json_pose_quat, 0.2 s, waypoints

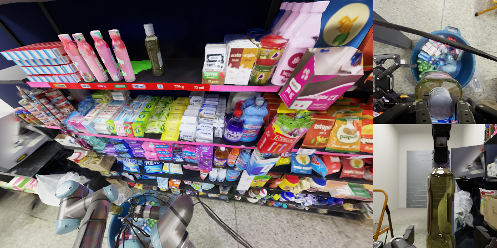R 176 529 803, -7 100 0, 100 7 0, 87. L 168 583 923, 0 0 -100, -7 100 0, 34. Camera 80 -16 1773, 69 16 -70, 15 -99 -8
{"right": {"position": [0.176, 0.529, 0.803], "rotation": [0.517, -0.481, -0.517, -0.484], "gripper": 0.087}, "left": {"position": [0.168, 0.583, 0.923], "rotation": [0.000, 0.037, -0.999, -0.002], "gripper": 0.034}}

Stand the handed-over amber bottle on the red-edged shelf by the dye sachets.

{"right": {"position": [0.173, 0.550, 0.804], "rotation": [0.518, -0.481, -0.518, -0.483], "gripper": 0.088}, "left": {"gripper": 0.000}}
